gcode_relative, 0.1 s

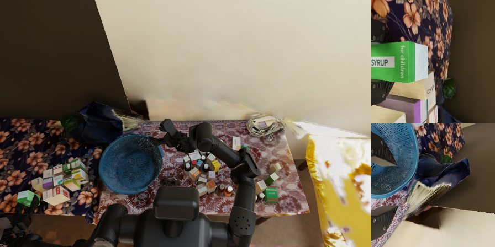R 484 146 320, 46 69 -56, 83 -56 0, 69. L 168 824 83, 88 29 -38, 31 -95 0, 47. Camera -114 -42 1305, 57 3 -82, 6 -100 1

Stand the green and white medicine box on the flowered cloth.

T1 G91 G1 X0.0 Y0.0 Z0.0 A0.0 B0.0 C0.0 S69.7
T2 G91 G1 X0.6 Y-0.2 Z-3.6 A0.0 B0.0 C0.0 S1.4
